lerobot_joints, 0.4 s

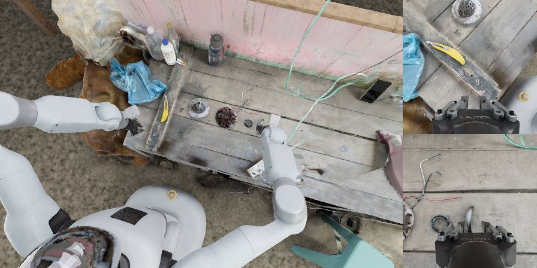R joints 21 47 -93 57 115 -26 6, 650 -389 21, 42 2 -91, 3 -100 0, 35. L joints -67 -61 133 -111 -114 21 -1, 422 187 143, 14 -15 -98, -75 -67 0, 21. Camera 240 -172 1246, 21 7 -97, 30 -95 0
{"right_j1.pos": 20.6, "right_j2.pos": 46.6, "right_j3.pos": -92.5, "right_j4.pos": 57.0, "right_j5.pos": 114.8, "right_j6.pos": -25.8, "right_j7.pos": 5.9, "right_grip.pos": 35, "left_j1.pos": -66.8, "left_j2.pos": -61.1, "left_j3.pos": 133.2, "left_j4.pos": -110.8, "left_j5.pos": -113.7, "left_j6.pos": 20.7, "left_j7.pos": -1.2, "left_grip.pos": 21}

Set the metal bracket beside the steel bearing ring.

{"right_j1.pos": 24.1, "right_j2.pos": 42.7, "right_j3.pos": -92.5, "right_j4.pos": 64.0, "right_j5.pos": 115.1, "right_j6.pos": -26.6, "right_j7.pos": 9.2, "right_grip.pos": 48, "left_j1.pos": -66.8, "left_j2.pos": -61.1, "left_j3.pos": 133.2, "left_j4.pos": -110.8, "left_j5.pos": -113.7, "left_j6.pos": 20.7, "left_j7.pos": -1.2, "left_grip.pos": 21}
